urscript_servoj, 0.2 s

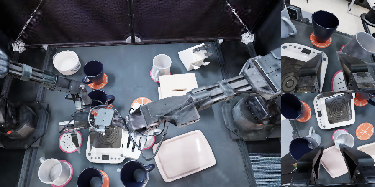R joints 16 16 -15 -7 75 32, -121 10 207, 4 26 -96, 97 -23 -3, 38. L joints 14 10 45 -66 71 126, -124 183 87, -88 -6 -47, -21 94 26, 29. Camera -285 -27 839, 45 0 -89, -3 -100 -2
servoj([0.2870, 0.2730, -0.2650, -0.1218, 1.3024, 0.5546]) # right
rq_move(101) # right
servoj([0.2380, 0.1707, 0.7888, -1.1543, 1.2478, 2.1978]) # left
rq_move(135) # left

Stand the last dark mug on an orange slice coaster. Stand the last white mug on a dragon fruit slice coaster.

servoj([0.3458, 0.3054, -0.3148, -0.1121, 1.3639, 0.5822]) # right
rq_move(97) # right
servoj([0.1784, 0.2105, 0.7117, -1.2659, 1.1604, 2.1415]) # left
rq_move(129) # left
